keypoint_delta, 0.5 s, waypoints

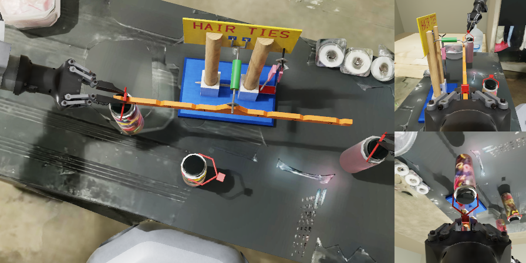R 338 852 177, -55 71 43, -62 -2 -78, 15. L -142 869 263, 91 41 -10, -10 -1 -99, 15. Camera 1134, 0 98 22, 100 0 0

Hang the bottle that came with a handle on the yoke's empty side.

R515498551457501437489502453 L500500500502500515499499485
